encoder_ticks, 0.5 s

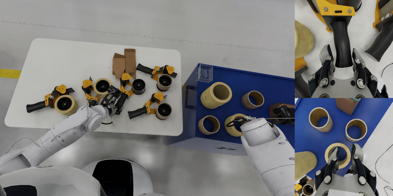R joints -51 25 27 -98 59 37 -2, 263 -749 260, 25 -60 -76, -92 -38 0, 36. L joints 53 -90 -35 -71 64 14 -43, 430 -121 39, 47 -46 -76, -59 -80 12, 54. Camera 154 -205 934, 34 -8 -94, -3 -100 8
1463,2332,2351,937,2716,2464,2030,36,2654,1021,1650,1241,2771,2204,1563,54

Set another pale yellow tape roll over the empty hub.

1491,2354,2282,878,2755,2425,1950,36,2654,1021,1650,1241,2771,2204,1563,13
